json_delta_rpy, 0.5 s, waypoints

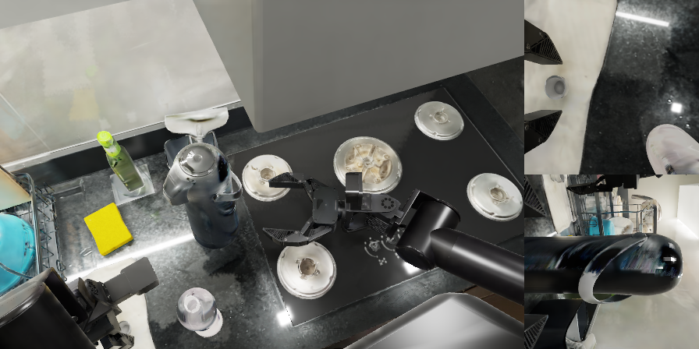R 438 -53 144, 47 88 -11, 88 -47 0, 103. L 331 286 53, 0 -1 -100, -98 -21 0, 55. Camera 143 56 861, 44 -17 -88, -37 -93 0

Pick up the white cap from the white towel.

{"right": {"position": {"x": 0.0, "y": -0.2, "z": 0.0}}, "left": {"position": {"x": -1.3, "y": 0.6, "z": -20.8}, "rotation": {"roll": 0.0, "pitch": 0.2, "yaw": -0.1}, "grip": 0.52}}
